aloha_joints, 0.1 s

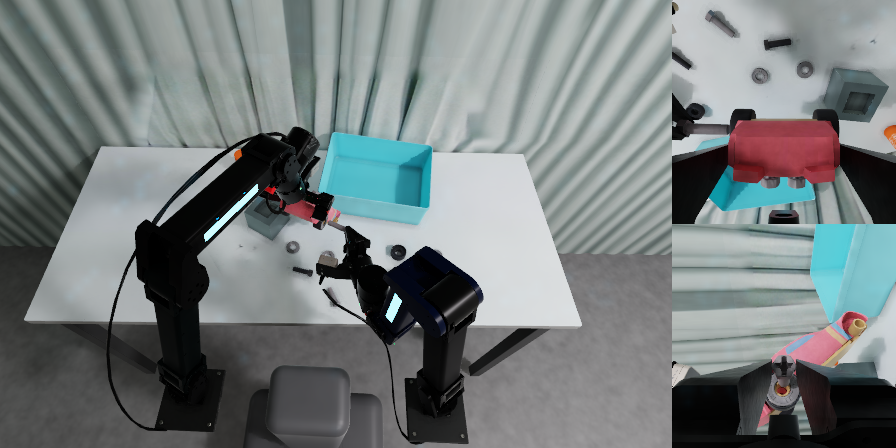R joints 39 106 17 85 21 -88, 343 -63 217, 95 30 -6, -7 0 -100, 21. L joints -28 110 103 -67 -2 -6, 377 55 269, 27 -11 -96, 38 92 0, 93. Camera -142 -32 1003, 54 0 -84, 4 -100 2
[-0.497, 1.912, 1.798, -1.165, -0.036, -0.104, 0.96, 0.672, 1.847, 0.301, 1.481, 0.364, -1.528, 0.21]

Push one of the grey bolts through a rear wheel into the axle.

[-0.497, 1.913, 1.798, -1.165, -0.036, -0.104, 0.54, 0.650, 1.853, 0.293, 1.510, 0.289, -1.523, 0.00]
